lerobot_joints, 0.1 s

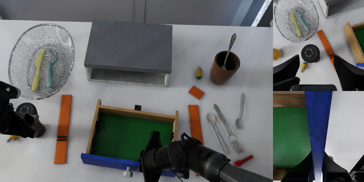R joints 47 96 -47 32 30 115, 207 -20 62, 6 41 -91, -99 11 -1, 12. L joints 8 67 -46 -24 43 42, 297 289 197, 56 -15 -81, -37 -93 -8, 71. Camera 5 7 861, 49 -1 -87, 2 -100 3
{"right_j1.pos": 47.0, "right_j2.pos": 95.6, "right_j3.pos": -47.3, "right_j4.pos": 31.7, "right_j5.pos": 29.6, "right_j6.pos": 115.3, "right_grip.pos": 12, "left_j1.pos": 7.8, "left_j2.pos": 67.0, "left_j3.pos": -46.2, "left_j4.pos": -23.6, "left_j5.pos": 43.1, "left_j6.pos": 42.5, "left_grip.pos": 71}

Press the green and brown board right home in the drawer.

{"right_j1.pos": 46.7, "right_j2.pos": 97.2, "right_j3.pos": -46.0, "right_j4.pos": 32.5, "right_j5.pos": 29.7, "right_j6.pos": 110.8, "right_grip.pos": 0, "left_j1.pos": 17.6, "left_j2.pos": 68.4, "left_j3.pos": -41.9, "left_j4.pos": -37.5, "left_j5.pos": 41.6, "left_j6.pos": 58.0, "left_grip.pos": 72}
